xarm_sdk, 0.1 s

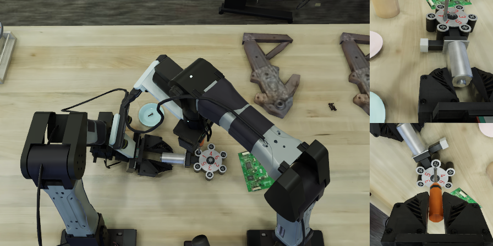R 244 -20 140, -5 -4 -100, 85 -52 -2, 20. L 229 65 14, -8 -95 -30, -100 8 1, 29. Camera -14 7 893, 38 1 -93, 1 -100 -1
right.set_servo_cartesian([244.0, -19.9, 140.3, -178.8, 3.6, 58.5])
right.set_gripper_position(181)
left.set_servo_cartesian([229.4, 65.3, 14.2, 178.8, -72.4, -93.5])
left.set_gripper_position(263)

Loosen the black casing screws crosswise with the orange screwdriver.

right.set_servo_cartesian([246.9, -17.2, 136.5, -180.4, 3.2, 24.4])
right.set_gripper_position(0)
left.set_servo_cartesian([229.4, 65.3, 14.2, 179.3, -72.4, -93.9])
left.set_gripper_position(0)
